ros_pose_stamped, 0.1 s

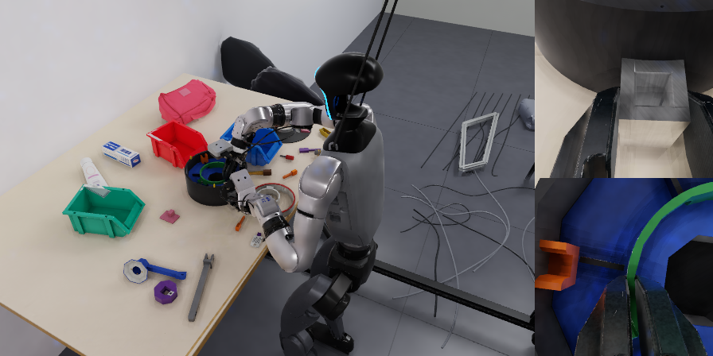R 337 42 62, 13 48 -87, 95 -30 -3, 4. L 281 78 35, 78 -38 -50, -44 -90 -1, 28. Camera -285 827 881, 40 -66 -64, -85 -52 0
right_pose: {position: {x: 0.3365, y: 0.0421, z: 0.0616}, orientation: {x: -0.782, y: -0.568, z: -0.201, w: 0.162}}
right_gripper: {position: 0.0036}
left_pose: {position: {x: 0.2813, y: 0.0784, z: 0.0352}, orientation: {x: 0.842, y: -0.195, z: 0.490, w: 0.109}}
left_gripper: {position: 0.0281}

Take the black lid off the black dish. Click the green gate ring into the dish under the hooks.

right_pose: {position: {x: 0.3368, y: 0.0471, z: 0.0604}, orientation: {x: -0.804, y: -0.534, z: -0.212, w: 0.154}}
right_gripper: {position: 0.0000}
left_pose: {position: {x: 0.2811, y: 0.0784, z: 0.0354}, orientation: {x: 0.842, y: -0.195, z: 0.491, w: 0.110}}
left_gripper: {position: 0.0000}
